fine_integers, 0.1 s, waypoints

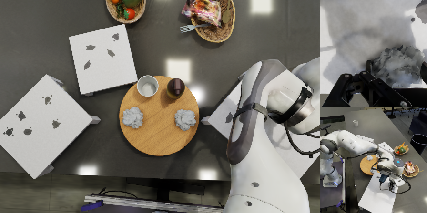R 563 -316 157, 3 -1 -100, 59 81 1, 76. Camera 425 20 899, 8 2 -100, 8 -100 -1
56325,-31572,15651,9712,29598,30,7601

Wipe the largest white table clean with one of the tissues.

53434,-33147,14862,10069,29755,-21,3648
